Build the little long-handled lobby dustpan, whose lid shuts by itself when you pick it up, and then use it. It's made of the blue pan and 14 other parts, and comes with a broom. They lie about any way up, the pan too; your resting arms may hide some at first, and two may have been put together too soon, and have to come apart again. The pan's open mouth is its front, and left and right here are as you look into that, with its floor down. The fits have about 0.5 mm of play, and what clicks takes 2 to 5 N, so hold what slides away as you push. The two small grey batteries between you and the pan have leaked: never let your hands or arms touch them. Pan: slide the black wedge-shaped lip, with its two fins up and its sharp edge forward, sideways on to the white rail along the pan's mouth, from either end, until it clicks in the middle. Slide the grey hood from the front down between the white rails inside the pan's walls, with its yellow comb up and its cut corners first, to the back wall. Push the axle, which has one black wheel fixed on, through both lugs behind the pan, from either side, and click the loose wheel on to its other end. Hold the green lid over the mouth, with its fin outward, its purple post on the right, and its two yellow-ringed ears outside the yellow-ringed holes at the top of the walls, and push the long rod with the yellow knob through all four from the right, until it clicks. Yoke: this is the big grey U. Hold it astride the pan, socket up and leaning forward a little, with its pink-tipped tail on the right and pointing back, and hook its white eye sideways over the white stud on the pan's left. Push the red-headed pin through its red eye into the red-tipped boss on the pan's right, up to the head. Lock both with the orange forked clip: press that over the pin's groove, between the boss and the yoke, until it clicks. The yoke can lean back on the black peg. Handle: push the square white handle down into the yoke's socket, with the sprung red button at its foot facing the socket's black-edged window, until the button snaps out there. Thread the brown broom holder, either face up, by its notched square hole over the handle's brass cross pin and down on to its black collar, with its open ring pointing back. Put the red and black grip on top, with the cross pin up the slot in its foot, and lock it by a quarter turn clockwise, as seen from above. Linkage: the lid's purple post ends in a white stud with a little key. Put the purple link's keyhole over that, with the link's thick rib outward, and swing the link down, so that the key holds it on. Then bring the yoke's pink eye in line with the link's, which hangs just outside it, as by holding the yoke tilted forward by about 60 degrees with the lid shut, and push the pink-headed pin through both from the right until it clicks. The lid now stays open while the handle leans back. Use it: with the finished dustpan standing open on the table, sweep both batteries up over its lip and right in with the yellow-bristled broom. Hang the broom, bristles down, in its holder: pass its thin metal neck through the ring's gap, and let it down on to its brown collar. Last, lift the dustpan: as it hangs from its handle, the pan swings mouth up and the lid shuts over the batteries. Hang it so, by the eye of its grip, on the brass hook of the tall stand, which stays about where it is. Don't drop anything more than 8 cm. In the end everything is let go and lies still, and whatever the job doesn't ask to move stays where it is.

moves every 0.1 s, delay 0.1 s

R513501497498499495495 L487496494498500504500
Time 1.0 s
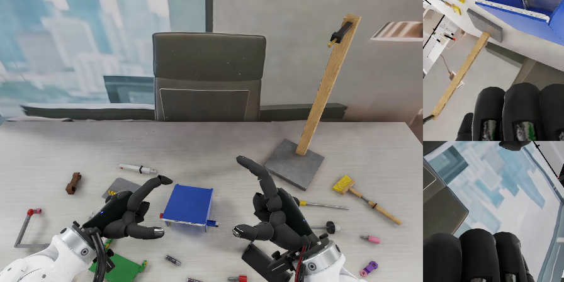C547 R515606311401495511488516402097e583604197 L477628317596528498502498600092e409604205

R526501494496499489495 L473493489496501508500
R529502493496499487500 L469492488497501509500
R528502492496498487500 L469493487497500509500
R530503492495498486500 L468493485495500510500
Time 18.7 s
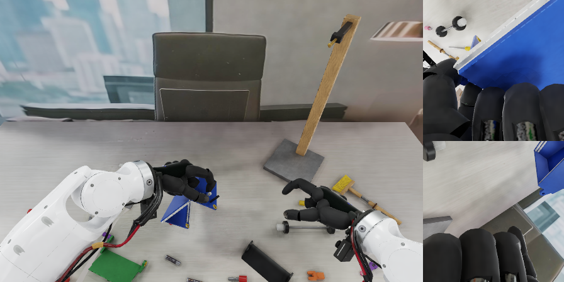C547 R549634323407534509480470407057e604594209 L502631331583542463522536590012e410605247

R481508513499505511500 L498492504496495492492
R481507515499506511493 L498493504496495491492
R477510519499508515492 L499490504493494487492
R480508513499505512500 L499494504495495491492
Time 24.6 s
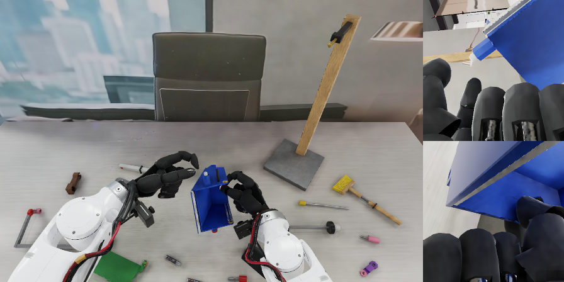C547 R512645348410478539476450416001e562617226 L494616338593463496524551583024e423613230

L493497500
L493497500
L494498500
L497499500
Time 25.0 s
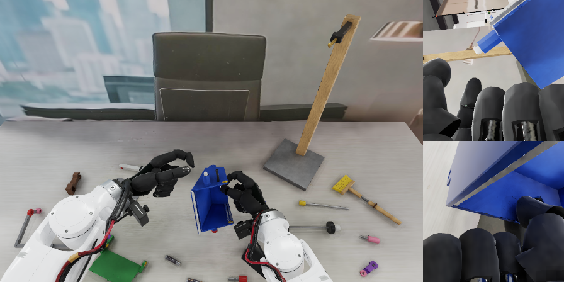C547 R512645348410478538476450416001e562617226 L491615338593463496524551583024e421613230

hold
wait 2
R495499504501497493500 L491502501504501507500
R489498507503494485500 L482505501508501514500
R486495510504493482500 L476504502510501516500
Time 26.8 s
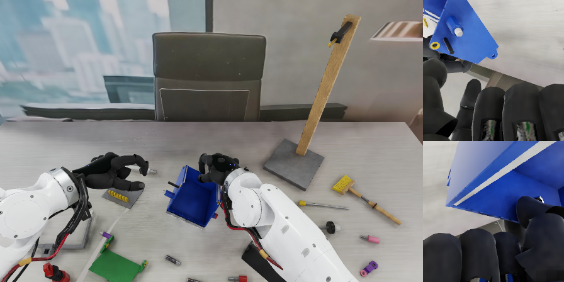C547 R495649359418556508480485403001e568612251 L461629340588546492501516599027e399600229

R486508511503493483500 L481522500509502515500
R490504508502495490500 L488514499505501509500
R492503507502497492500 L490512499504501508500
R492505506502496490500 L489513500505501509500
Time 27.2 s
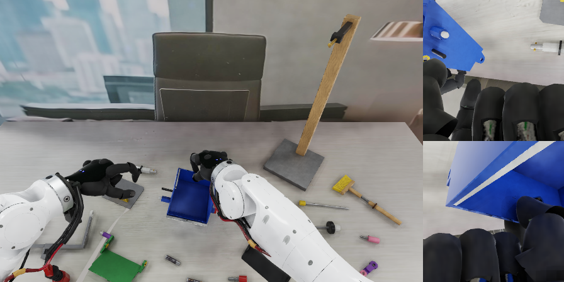C547 R491653362430571504486492401001e565609258 L454636340578562496500506600027e396598228

R490505505502496491500e496492515 L490512499505501508500
R493503506502497493500 L492511499504501507500
R497501504501498496500 L496506499502500504500
R497501504501499496500 L499502499
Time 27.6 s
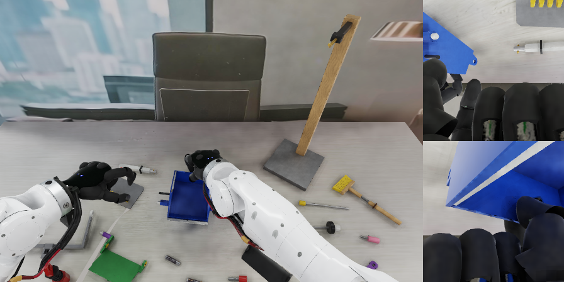C547 R488655363438579503490496401001e564607263 L451640340571571500501500600027e395597227

R494503504501498494500
R493503504501497493500
R493502505501497494500
R494503505501498494500
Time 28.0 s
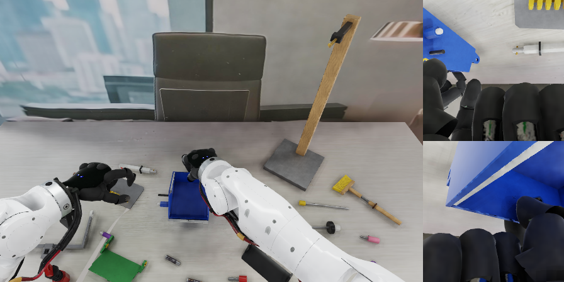C547 R487657365445584502493498400001e562605266 L451641340570571500501500600027e395597227

R495502503501498495500
R496500502
R499499502
hold
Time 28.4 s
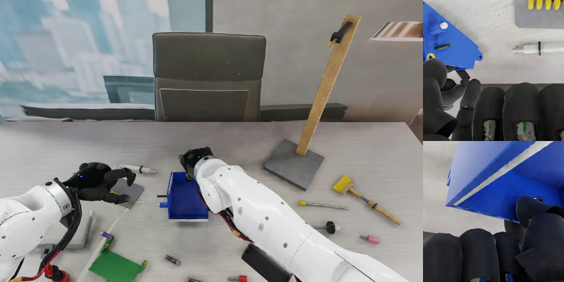C547 R485658365450586501495499400001e560604268 L451640340570571500501499600028e395597227

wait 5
R499503500
R499506501
R499508501499501500500
R499507501
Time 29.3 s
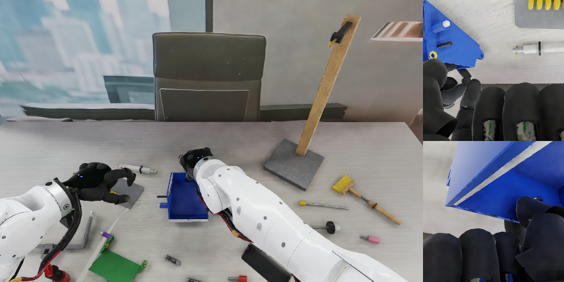C547 R485659366450586501495499400001e559604268 L451641340570571500501499600028e395597227

R499506500
R499506500
R500504500
hold
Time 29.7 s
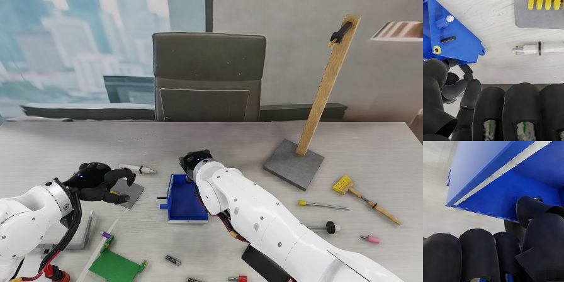C547 R485662366450587501495499400001e558604268 L451641340570571500501499600028e395597227

hold
hold
R501500500500500500514
R502500500500500500507
R502500500500500500509
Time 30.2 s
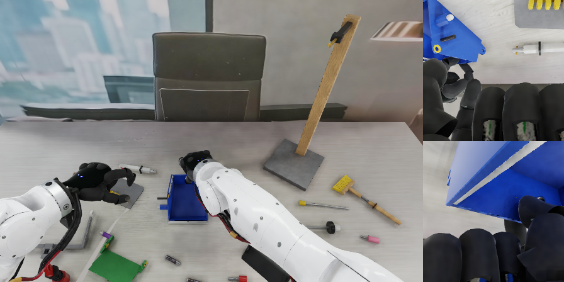C547 R485662366450587501495499400005e558604268 L451641340570571500501499600028e395597227

R501500500500500500509
hold
hold
hold
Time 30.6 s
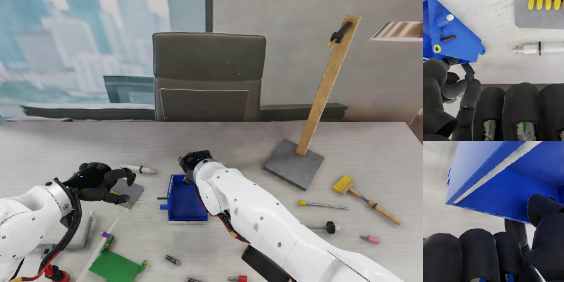C547 R485662366450586501495499400012e558604268 L451641340570571500501499600028e395597227

hold
R501494499
R502488499
R507476500
R511467500
R509477502
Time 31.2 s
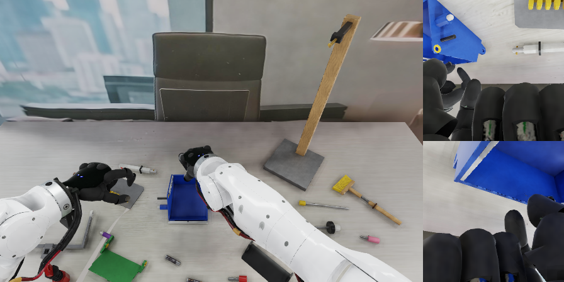C547 R486655365450587501495498400012e561604268 L451641340570571500501499600028e395597227

R504492502
hold
hold
hold
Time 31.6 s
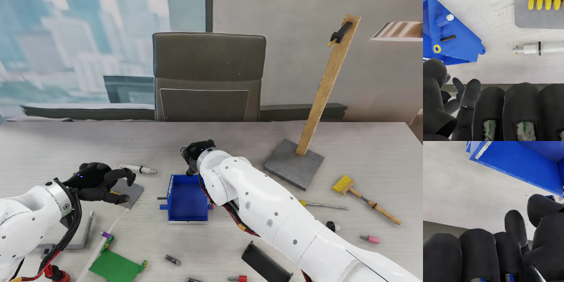C547 R488651366450586501495499400012e564603268 L451641340570571500501499600028e395597227

R500488500
R500475500
R500467502501500501505
R501466502501500501505
R501480502
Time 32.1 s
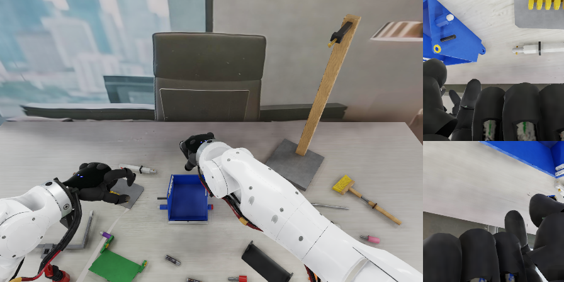C547 R488642365450586501495498400014e566602269 L451641340570571500501499600028e395597227

R501492502
hold
hold
R504501499500500499500e503500499
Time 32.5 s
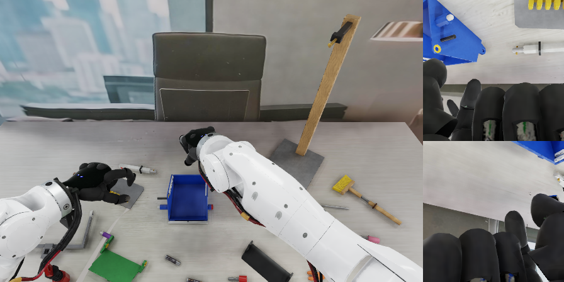C547 R488638366449586501495499400015e567602269 L451641340570571500501499600028e395597227

R516506496502500497500e511502493
R532514491504499494500e522505483
R548522483505498491500e533506474
R559525475506497488500e542504466
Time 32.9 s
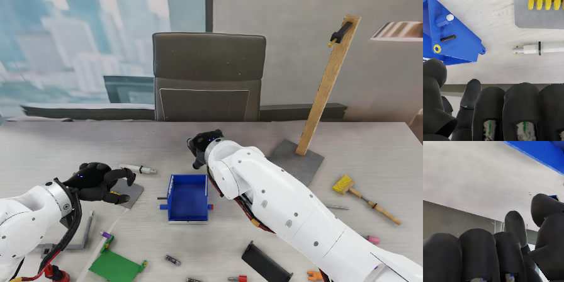C547 R496641364454589505496504400015e573603265 L451641340570571500501499600028e395597227

R566526466507495486500e548500459
R567524456507492484500e553493453
R565521447506489481500e554484451
R558516439505486480500e553474451
